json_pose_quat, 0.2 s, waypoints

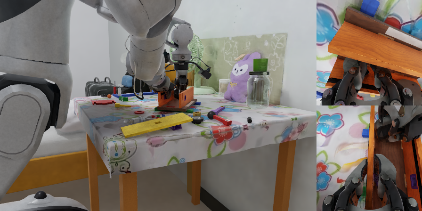R 402 39 62, 59 64 -49, 74 -67 1, 10. L 483 60 33, 2 0 -100, -35 -94 -1, 0. Camera -22 -813 207, 41 89 -20, 91 -42 0
{"right": {"position": [0.402, 0.039, 0.062], "rotation": [0.202, -0.788, -0.350, -0.465], "gripper": 0.010}, "left": {"position": [0.483, 0.060, 0.033], "rotation": [0.001, -0.984, 0.179, -0.010], "gripper": 0.000}}

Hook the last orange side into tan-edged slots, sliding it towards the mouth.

{"right": {"position": [0.403, 0.038, 0.062], "rotation": [0.203, -0.788, -0.350, -0.465], "gripper": 0.019}, "left": {"position": [0.477, 0.062, 0.056], "rotation": [0.000, -0.984, 0.180, -0.006]}}
